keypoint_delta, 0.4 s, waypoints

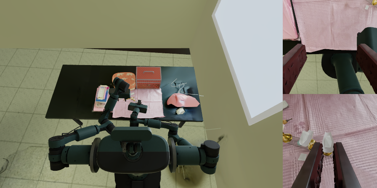R -14 1259 586, 15 71 69, 98 0 -21, 9. L -158 1122 554, 2 100 0, 100 -2 -5, 50. Camera 1308, 0 88 48, 100 0 0

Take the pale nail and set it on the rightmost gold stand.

R501505502503501499494501501 L500500500505499500496500500
